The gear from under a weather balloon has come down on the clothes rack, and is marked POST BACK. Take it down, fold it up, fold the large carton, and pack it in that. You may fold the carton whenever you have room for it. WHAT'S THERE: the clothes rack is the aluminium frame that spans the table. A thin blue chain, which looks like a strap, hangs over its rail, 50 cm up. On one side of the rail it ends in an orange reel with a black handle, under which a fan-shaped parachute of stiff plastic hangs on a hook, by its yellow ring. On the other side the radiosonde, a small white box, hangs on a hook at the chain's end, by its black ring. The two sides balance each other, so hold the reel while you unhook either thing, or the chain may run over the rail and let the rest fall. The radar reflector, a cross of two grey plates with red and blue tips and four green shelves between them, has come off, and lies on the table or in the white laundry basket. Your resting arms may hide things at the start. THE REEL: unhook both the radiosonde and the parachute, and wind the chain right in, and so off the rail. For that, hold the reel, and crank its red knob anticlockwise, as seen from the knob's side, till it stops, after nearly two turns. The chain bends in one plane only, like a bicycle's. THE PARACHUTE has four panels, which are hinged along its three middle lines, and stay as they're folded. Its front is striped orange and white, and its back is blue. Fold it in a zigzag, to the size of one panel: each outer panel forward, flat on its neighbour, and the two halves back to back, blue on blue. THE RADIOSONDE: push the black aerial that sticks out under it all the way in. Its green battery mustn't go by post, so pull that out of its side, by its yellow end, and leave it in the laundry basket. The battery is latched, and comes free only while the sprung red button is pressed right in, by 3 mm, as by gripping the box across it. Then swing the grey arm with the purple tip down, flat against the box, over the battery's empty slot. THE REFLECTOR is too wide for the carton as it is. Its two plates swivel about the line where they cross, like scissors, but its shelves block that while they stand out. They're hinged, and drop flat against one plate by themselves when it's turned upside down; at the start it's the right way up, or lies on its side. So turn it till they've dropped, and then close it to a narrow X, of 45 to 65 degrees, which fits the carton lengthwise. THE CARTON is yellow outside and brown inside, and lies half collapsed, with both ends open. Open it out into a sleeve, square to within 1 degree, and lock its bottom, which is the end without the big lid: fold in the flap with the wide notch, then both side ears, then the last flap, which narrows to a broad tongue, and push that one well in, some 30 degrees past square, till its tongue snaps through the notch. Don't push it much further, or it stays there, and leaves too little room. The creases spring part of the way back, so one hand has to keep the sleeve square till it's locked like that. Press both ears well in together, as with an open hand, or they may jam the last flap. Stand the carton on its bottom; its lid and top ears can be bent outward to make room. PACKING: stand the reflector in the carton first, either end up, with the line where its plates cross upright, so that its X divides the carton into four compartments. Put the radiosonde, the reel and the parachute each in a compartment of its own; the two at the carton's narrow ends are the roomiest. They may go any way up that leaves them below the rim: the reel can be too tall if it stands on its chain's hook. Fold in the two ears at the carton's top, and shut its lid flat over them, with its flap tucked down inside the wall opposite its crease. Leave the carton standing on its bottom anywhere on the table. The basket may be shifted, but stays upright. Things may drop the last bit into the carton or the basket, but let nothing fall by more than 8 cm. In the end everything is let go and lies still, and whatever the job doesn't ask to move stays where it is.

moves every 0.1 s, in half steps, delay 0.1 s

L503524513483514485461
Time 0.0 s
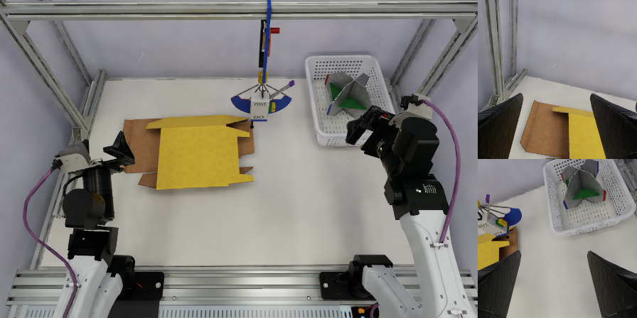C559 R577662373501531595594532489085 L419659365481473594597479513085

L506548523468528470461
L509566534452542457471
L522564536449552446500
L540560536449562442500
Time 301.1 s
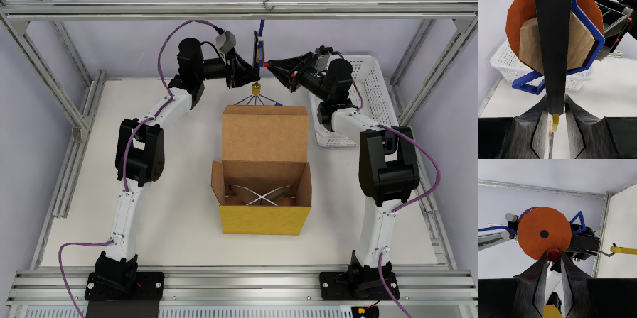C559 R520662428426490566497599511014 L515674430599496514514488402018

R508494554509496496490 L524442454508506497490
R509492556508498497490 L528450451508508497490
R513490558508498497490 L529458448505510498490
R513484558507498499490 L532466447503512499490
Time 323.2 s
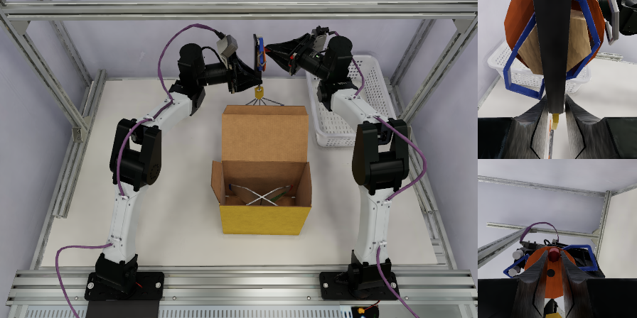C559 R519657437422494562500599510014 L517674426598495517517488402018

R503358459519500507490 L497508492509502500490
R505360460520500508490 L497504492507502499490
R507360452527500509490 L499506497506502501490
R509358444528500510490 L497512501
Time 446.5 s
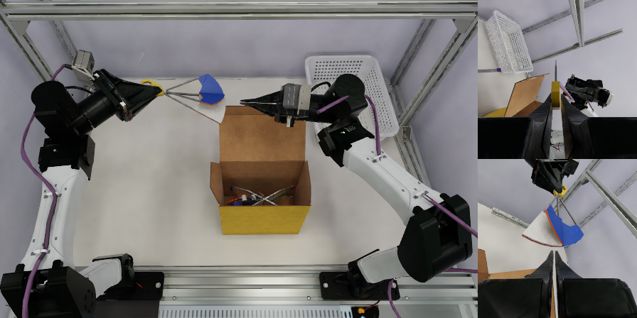C559 R501635368401486501508445583000 L458632376571497570523407473008

R514476473398488501500 L526488455497518496492
R511472474399488504500 L525490457497516496492
R511468474401488505500 L526488455497516496492
R508468475401490508500 L524488454497516496492
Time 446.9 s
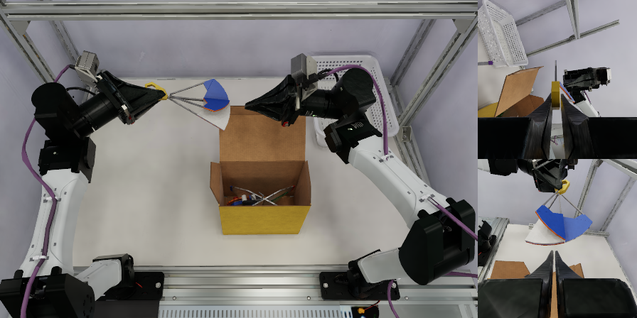C559 R504633365401486503504489599000 L461630372575496566520406472008

R505466478401490508500 L524490454496518495492
R502464479402492510500 L523494456496518495492
R503460481403494513500 L524494458495518497492
R501456485403496513500 L524496458495516497492
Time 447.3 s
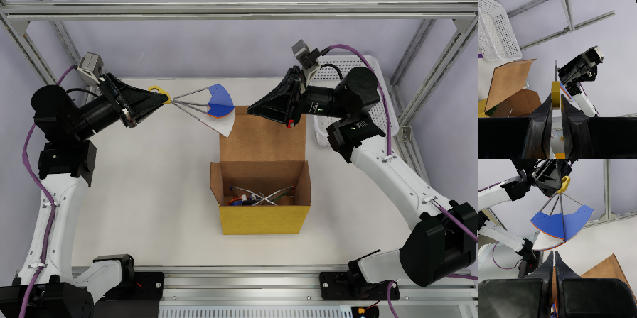C559 R505631361401486504498536593000 L464628368578495562517406471008

R502456488404496516500 L524496458495516497492
R500466496431498512500 L518496464495512497492
R499476502455502508500 L512498472496510498492
R498484508479504505500 L507500479496508498492
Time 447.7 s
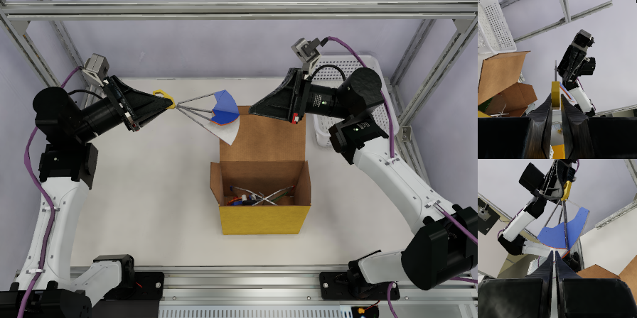C559 R505627358402484507494570571000 L467627364581495558515406470008

R498488508491506504500 L504502484496506498492
R497490510496506503500 L504502484496506498492
R497492510 L503502486496506498492
R497494510 L505502487496506498492
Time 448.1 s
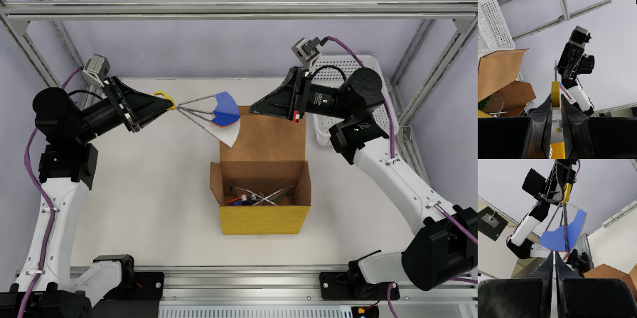C559 R505626358402483509493575566000 L467627363582495557514405471008

R498494508 L505502487
R498494508 L505502487
R498494508 L504502488
R497494510 L502502488
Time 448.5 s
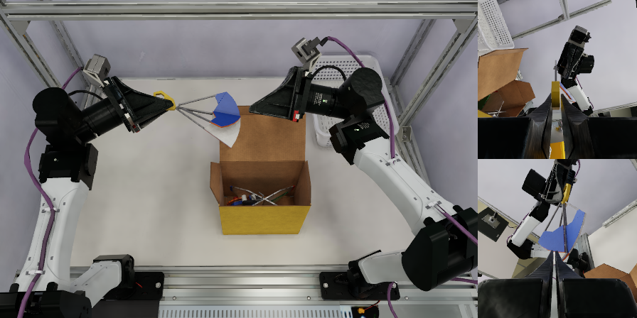C559 R505626358402484509493575565000 L467627363582495557514405471008

R497494510 L504502488
R498494508 L503502490
R498496508 L503502490
R498494508 L503502490
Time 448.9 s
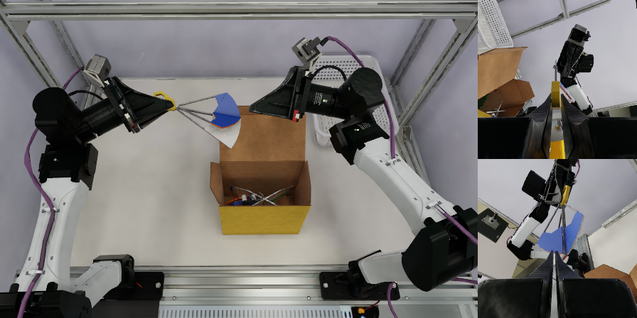C559 R505626358402483510494576565000 L467627362583495556513405471008

R496494507 L503502490
R497494505 L503502490
R497494505 L502502492
R497494505 L502502492
R497494505 L502502492
R497494505 L502504492
R497494505 L501504494
R498494504 L501504494
R499496502 L502506496
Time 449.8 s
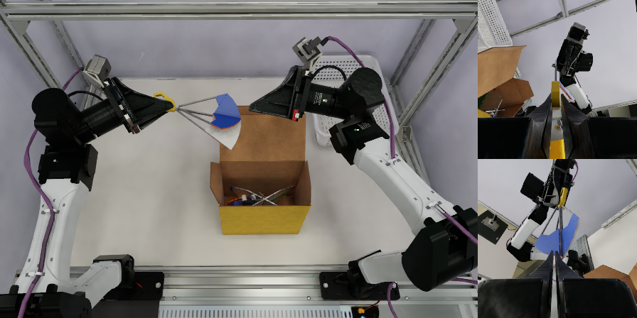C559 R505626359402483511494576565000 L468627362583494555513405471008

R499496502 L501506498
R497496501 L501506498
R478492502 L500506500
R460488504 L501506498
R443484506 L501504498
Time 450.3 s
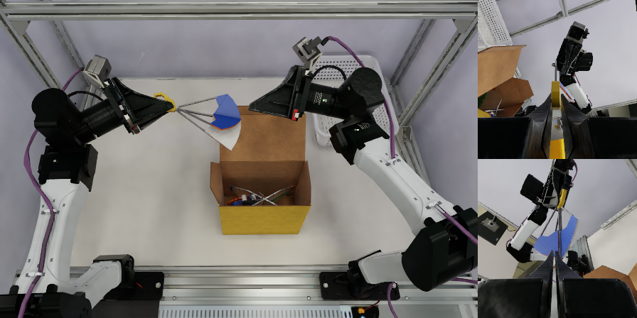C559 R505625359402483511494576565000 L468627361583495555513405471008

R433490512 L501504498
R438504524 L501506498
R444512530 L501506498
R462518534 L501506498
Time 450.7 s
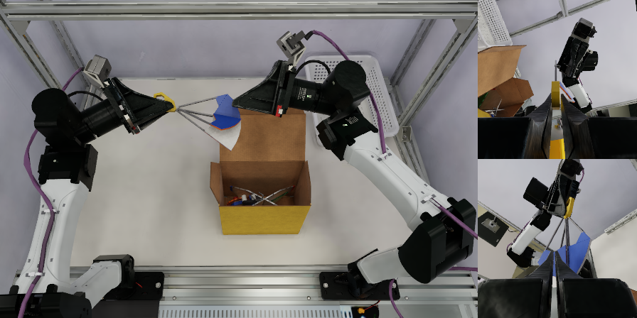C559 R496622358402482510493575566000 L468627361583495555513405471008

R474520536 L501504498
R483526534 L501504498
R486530531 L501504498
R489532526508500502500
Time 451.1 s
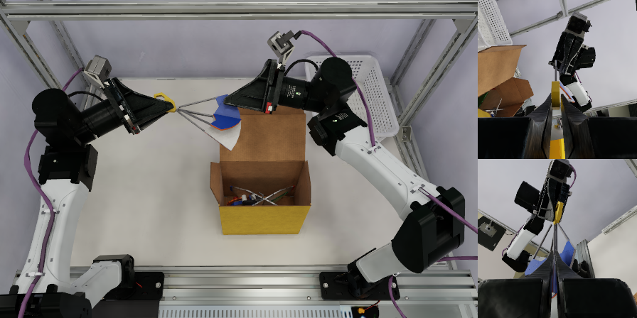C559 R493625363402484511495577564000 L468627361583495555513405471008

R492536520510500503500
R491544513508498502500
R490556511
R489560503
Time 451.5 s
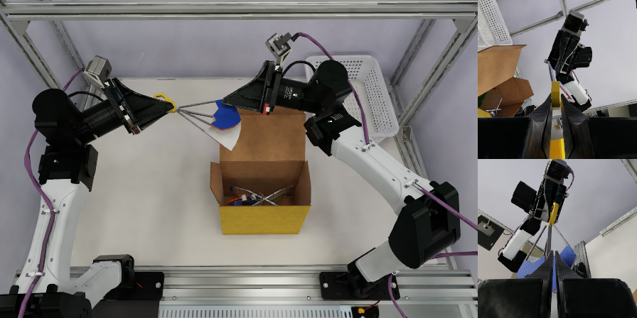C559 R492628364402482511494575565000 L468627361583495555513405472008

R487560495
R487554486
R484546478
R485534468506498501500
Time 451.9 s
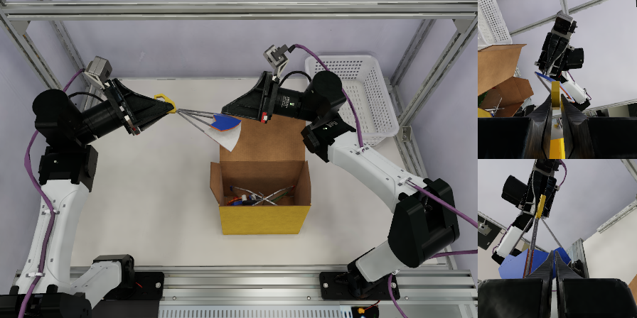C559 R491636364402484512495577564000 L468628361583495555513405472008

R487522460508498502500
R492508455510498503500
R493496456512498504500
R495494461511500506500
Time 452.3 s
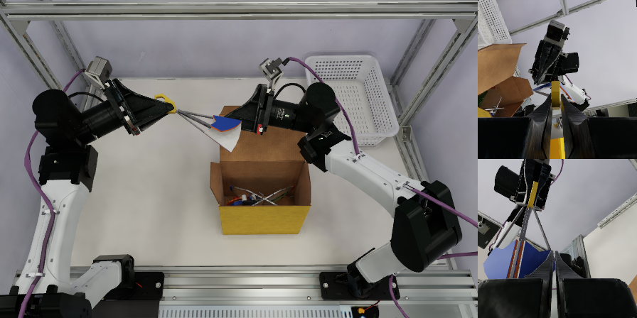C559 R489640360402485512495578563000 L468628361584495555512405472008

R497498471509500505500
R497500476508498502500
R497498476508498502500
R496496473508498502500
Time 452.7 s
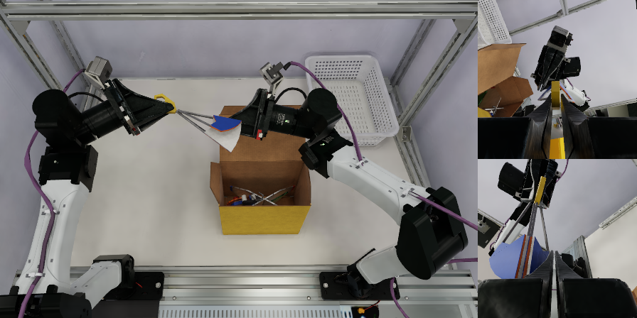C559 R489639357402484512495577564000 L468627361584495555512405472008

R497496467506498501500
R499498472
R498504478
R497504480504496500500 L498502504
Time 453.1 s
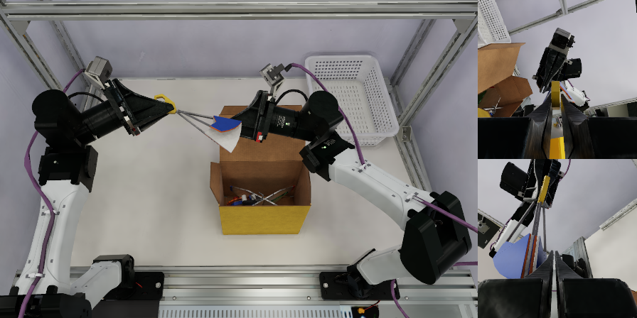C559 R489638355402483513496576565000 L468627361584495554512405472008

R496504482504494500500 L499502506
R496504482504494500500 L500502504
R496504482504494500500 L500502504
R497504480504494500500 L497502505
R496504482504494500500 L497502505
R498504483504494500500 L497502505
R498502483506494501500 L500502504
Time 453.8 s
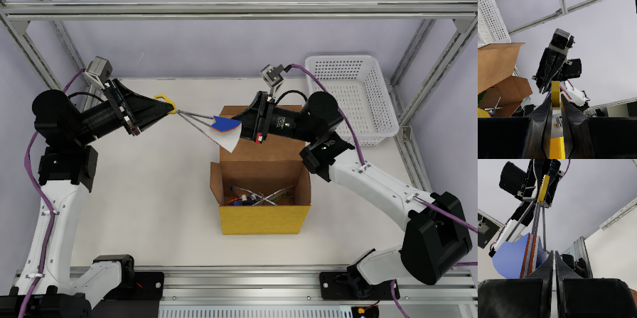C559 R489638355402483513496576565000 L468627360584494554512405472008

R499502484506496501500 L500502504
R499502484506496501500 L500502504
R498502486506496501500 L500502504
R498500486506496501500 L497502505
R497500487504496502500 L497502505
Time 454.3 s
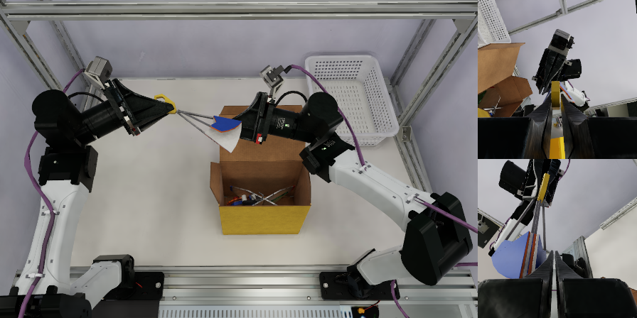C559 R489639354402484513496576565000 L468627361584494554512405472008

R497500487504496502500 L497502505
R497500487504496502500 L500502504
R497500487504496502500 L500502504
R497500487504496502500 L500502504
R499498488504496502500 L500502504
R500496491505496503500 L500502504
R501494494505498503500 L500502504
R501494494 L498502504
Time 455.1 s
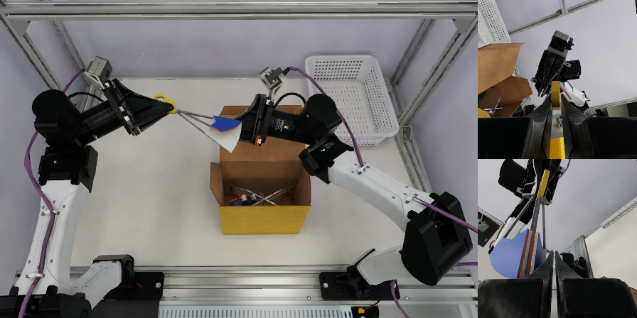C559 R488639353402484512495576565000 L468627361584494554512405472008

R503494495 L498502504
R501494494 L498502504
R501494494 L500502504
R519498494 L500502504
R537504494 L500502504
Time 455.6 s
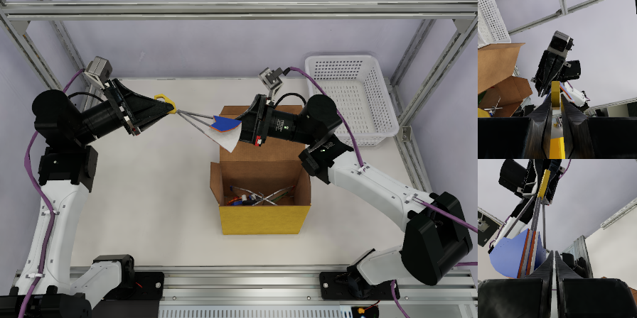C559 R488639353402483512495576565000 L468627361584494554512405472008

R548506494 L498502504
R553504498
R546502502
R530506502
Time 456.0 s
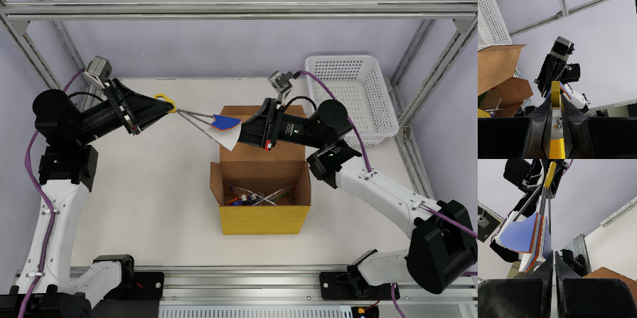C559 R494640352402482511494574567000 L468627361583495555512405472008

R523510503
R522510505
R524512506
R526510507
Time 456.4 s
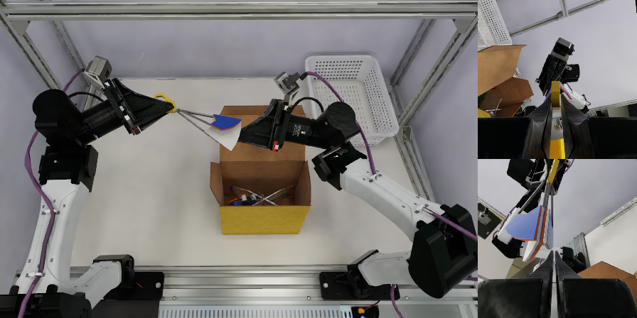C559 R497640351402481510493573567000 L468627361583495555513405472008

R526508507
R524508506
R519508507
R512508506
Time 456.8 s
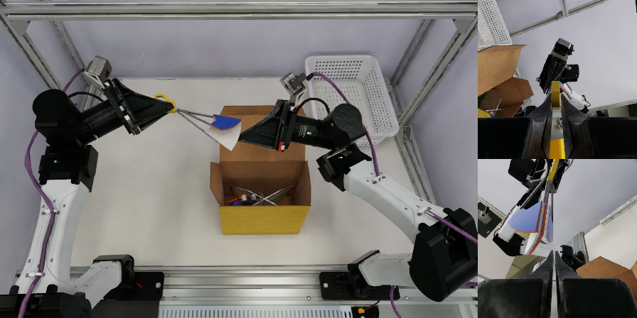C559 R500641351402481510493573568000 L468627361583495555513405472008

R510508507
R507508508
R507508508
R507508508
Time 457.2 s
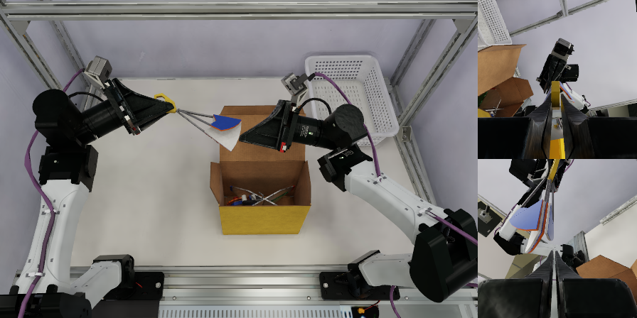C559 R501641351402481509492573568000 L468627361583495555512405472008

R508508511
R508508511
R506508510
R506508510495500497500
R506508510495500497500
R508508511495502497500
R508508511495502497500
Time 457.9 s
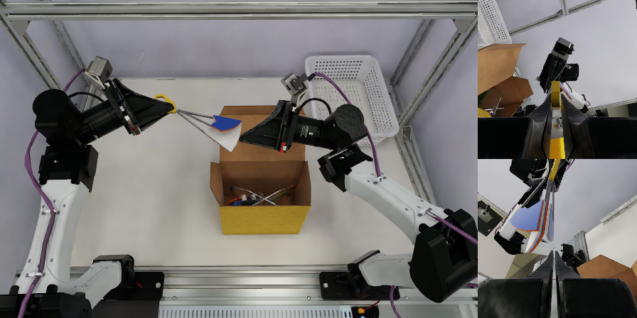C559 R501641350402481509492573568000 L468627361584495555512405472008

R507508513495502497500
R507508513495502497500
R507510513495502497500
R507510513495502497500
R507508513495502497500
R505510512495502497500
R505508512495502497500
R505508512495502497500
R507508513495502497500
R507508513495502497500
R507508513495502497500
R505508512495502497500
R507504508485502499540
R509500505477500501540
R509496500470500502540
R510494498464500504540
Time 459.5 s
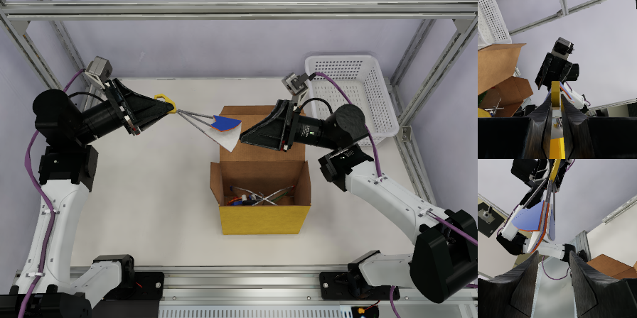C559 R501640350402481509491575565040 L468627361584495555512405472008

R510492498461502505540
R509492500460504504529
R509494505458504503507
R507496508457506505500
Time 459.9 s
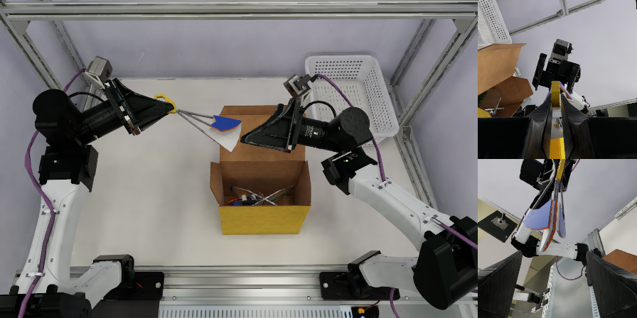C559 R503637347403479510488583555082 L468627361584495555512405472008

R506498510455504504500
R504500509455504504500
R497498510460504504500
R490498511463504501500
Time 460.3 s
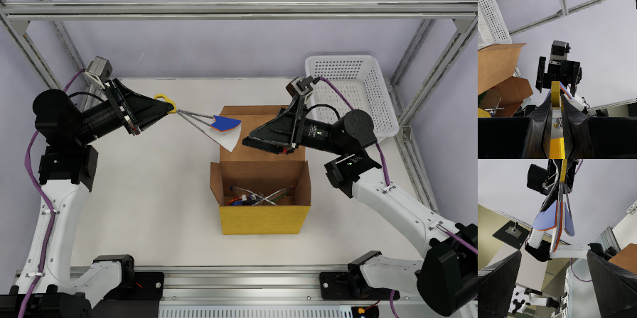C559 R504635346403478514486590542083 L468627361584495555512405472008

R475500514470504500500
R461500518478504500500
R457496523485504499500
R456492529489506499500
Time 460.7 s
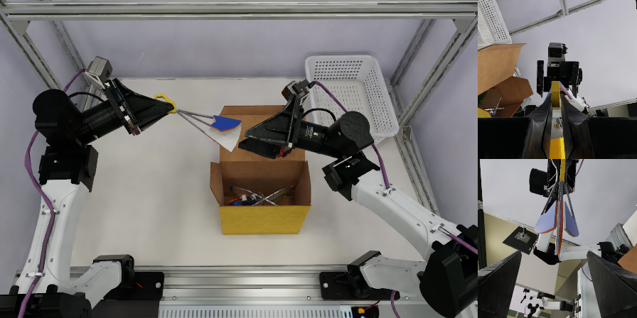C559 R501634345403479515485593532083 L468627361584495555512405472008

R462490530492506498500
R473492526494506499500
R476492524496506498500
R477494522498506499500
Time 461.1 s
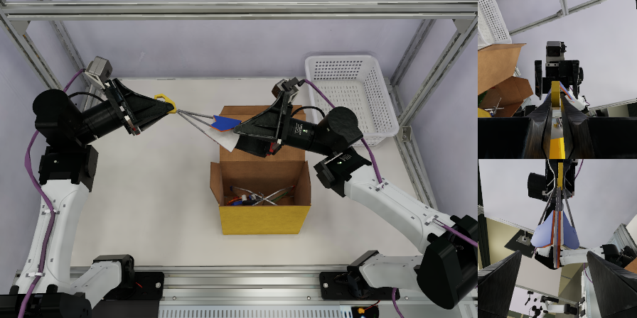C559 R497634347403480516485594529083 L468627361584495555512405472008

R476494521
R473494522
R473492522
R478492520
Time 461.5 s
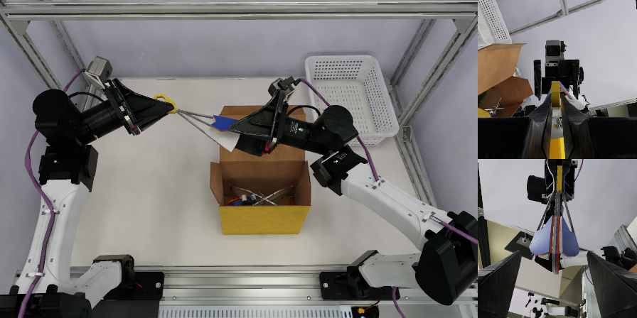C559 R494633347403480517485595529083 L468627361584495555512405472008

R484494519
R489496517
R489498517
R490498515
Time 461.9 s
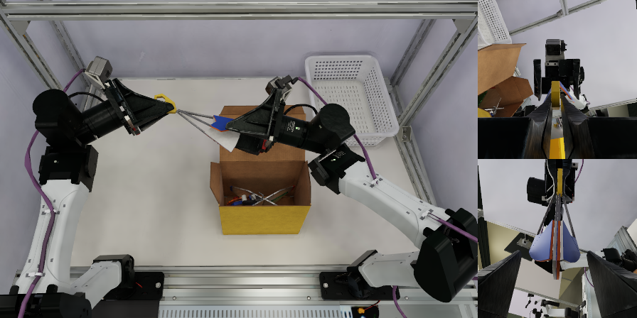C559 R493633348404480517485595529083 L468627361584495555512405472008

R490496515
R490498515
R490498515
R490496515
R490496515
R490498515
R490498515
R490496515
R490496515
R490496515
R490496515
R490498515
R491498513
R494502508
R495500504
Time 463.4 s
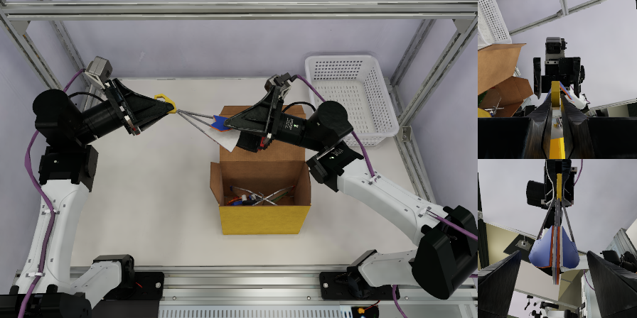C559 R492632349404480518486595529083 L468627361584495555512405472008

R496500503
R498498504
R498498504
R498498504
R498498504
R498498504
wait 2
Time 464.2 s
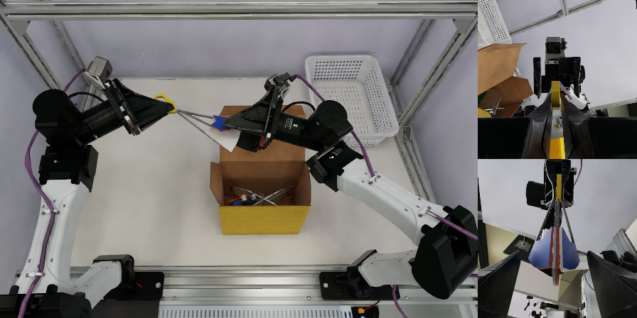C559 R492632350404480518486595529083 L468627361584495555512405472008

hold
hold
hold
hold
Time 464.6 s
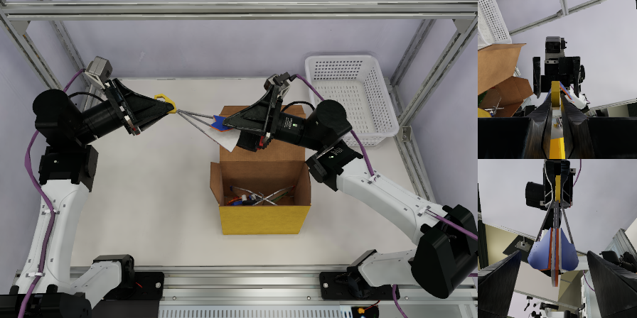C559 R492632350404480519486595529083 L468627361584495555512405472008

hold
R499504502500500500460
R499508502500500500460
R499506502500500500460
R499506502500500500460
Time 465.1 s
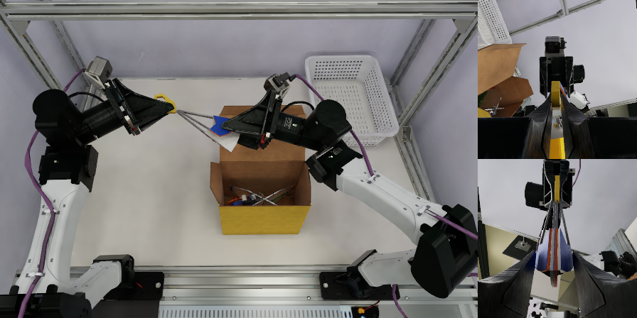C559 R492633350404481519487595529043 L468627361584495555512405472008

R500504500500500500460
R500502500500500500475
R500502500500500500487
R501502498500500500487
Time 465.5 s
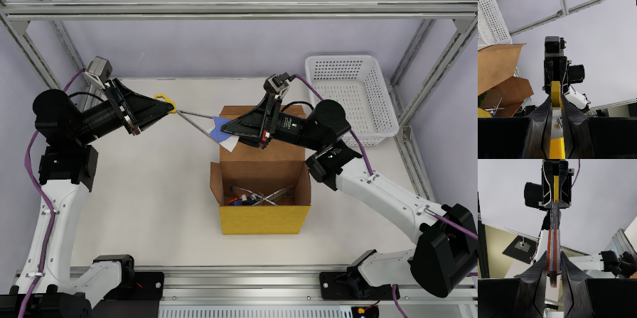C559 R491633350404481519487595529014 L468628361584495555513405472008

R501502498499500502487
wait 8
R500502500502500501527
R502502501500500500527
R500502500500500500525
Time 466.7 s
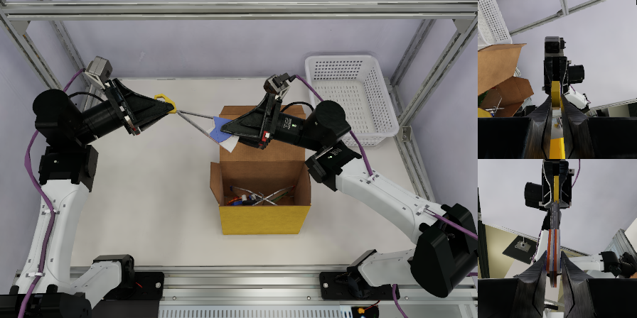C559 R491633350404480519486595529026 L468628361584495555513405472008

R500506500
R500508500
R500510500
R500510500
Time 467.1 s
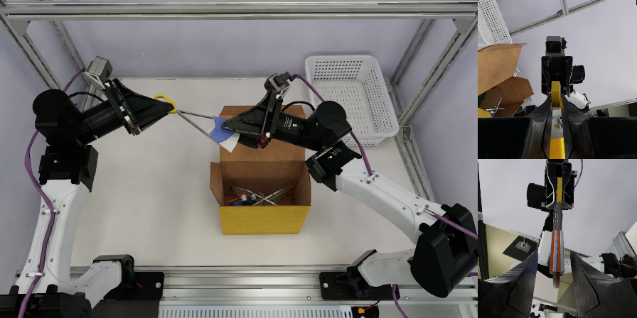C559 R492632350404479519485594530039 L468628361584495555513405472008

R515514497
R531516493
R546518490
R556506484
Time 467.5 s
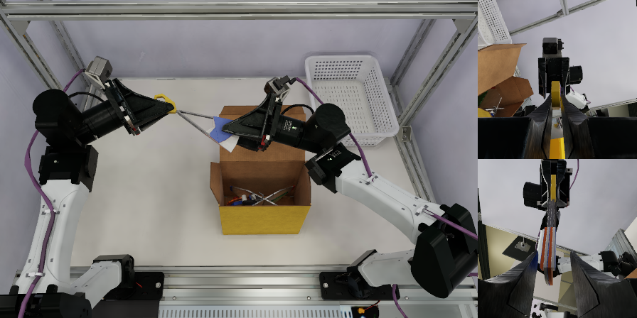C559 R492635350404481520486595528039 L468628361584495555513405472008

R557496482
R547494479506494501500
R537498481504494500500
R531502484501494498500
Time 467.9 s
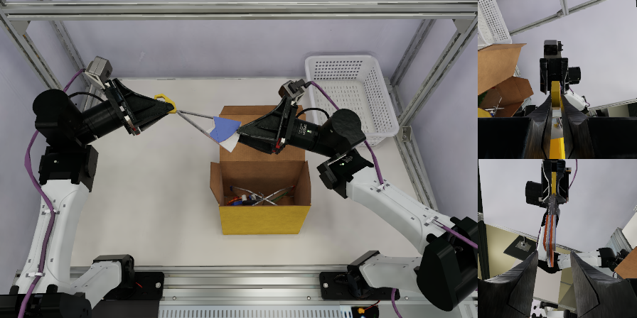C559 R500636349404480521486595529039 L468628361584495555513405472008

R528504485501494498500
R528502485
R527500487
R525502486
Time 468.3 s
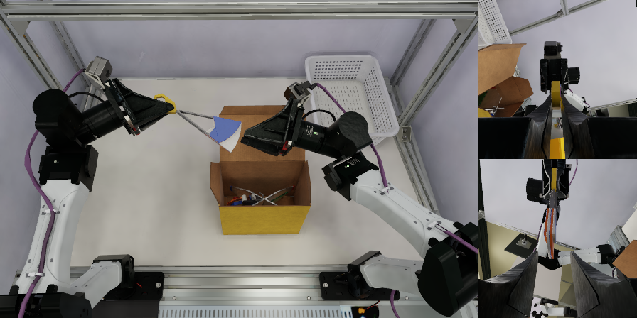C559 R503637349404480520486595528039 L468628361584495555513405472008

R520500488
R514500489
R510498489
R508500493
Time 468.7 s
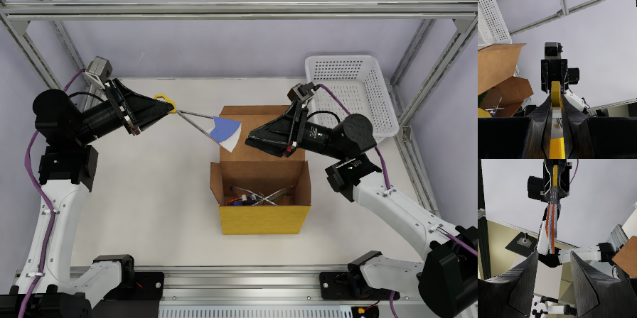C559 R505637348404479519485595529039 L468628361584495555513405472008

R508500493
R508500493
R510500494
R510500494
R510500494
R508500493
R508500493
R507500495
R506502497
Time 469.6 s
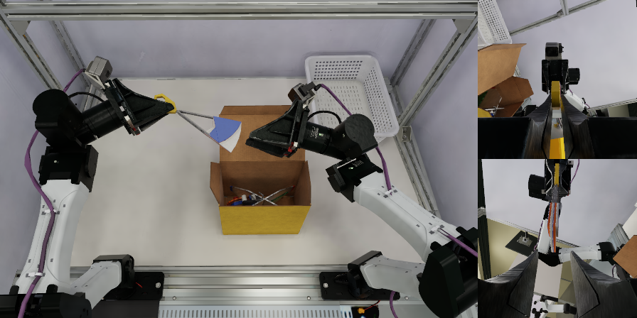C559 R505636347404479519485594529039 L468628361584495555513405472008

R505504498
R505502498
R504502497
R504502497
R504502497
R505502498
R504502500
R504502497
R503504499
R503504499
R503502499
hold
R528502537500508491517 L524506497519510512492
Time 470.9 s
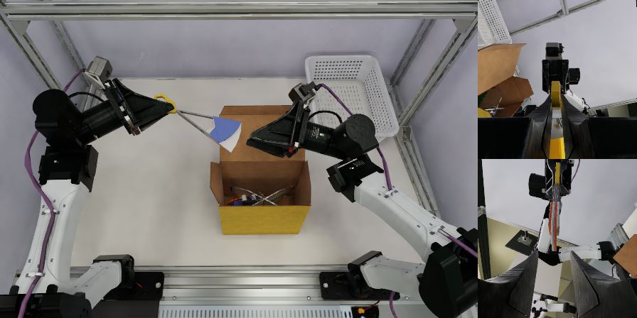C559 R505636347404479518485594529039 L468628361584495555513405472008

R553502572504518484517 L548510494537520524492
R577506603504526479512 L567516492552530534492
R582506612506526476500 L573516495565534540492
R579506608505524478500 L570516496570534543492
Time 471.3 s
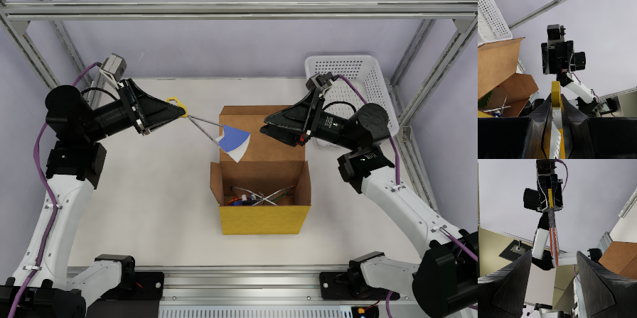C559 R514636358406483529493594532056 L475629360589496545517410459008

R580502607505524482500 L569520493572536544492
R577490608507528486500 L568524490572536544492
R576480609512532490500 L568530490570538543492
R567488614513536493500 L569536488569538545492
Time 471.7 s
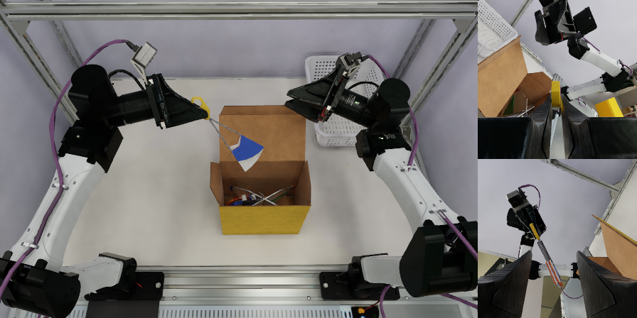C559 R528636376411489544505594534056 L487630359596502528522433429008

R564500621513540496500 L569538488567538544492
R553532624508546497500 L567540488566538546492
R547550626506550497500 L564544490566536546492
R540570613505550496500 L560550493564534547492
